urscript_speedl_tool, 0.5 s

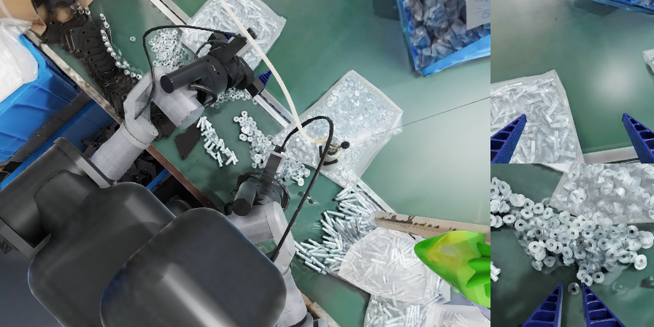R 44 1130 47, 14 90 41, 94 1 -35, 22. L 15 1058 339, 64 58 51, 62 1 -78, 103. Camera 1171, -1 100 7, 100 1 0

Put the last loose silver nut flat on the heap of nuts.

speedl(in_tool([-0.013, 0.008, -0.010, -0.13, -0.04, 0.18]), a=5) # right
rq_move(202) # right
speedl(in_tool([0.000, 0.000, 0.000, 0.00, 0.00, 0.00]), a=5) # left
rq_move(0) # left
